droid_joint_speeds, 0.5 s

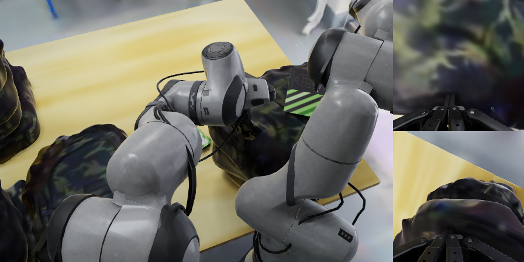R joints -77 25 -1 -99 24 122 -3, 203 -884 339, 33 6 -94, -95 0 -33, 0. L joints -51 33 -18 -87 -6 125 28, 257 -433 353, -19 -20 -96, -98 4 19, 0. Camera -77 119 1252, 41 -43 -81, -72 -69 0

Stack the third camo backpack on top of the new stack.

[0.07, 0.10, -0.10, 0.05, 0.03, 0.11, -0.03, 1.00, -0.02, 0.06, 0.00, -0.02, 0.03, 0.04, 0.00, 1.00]
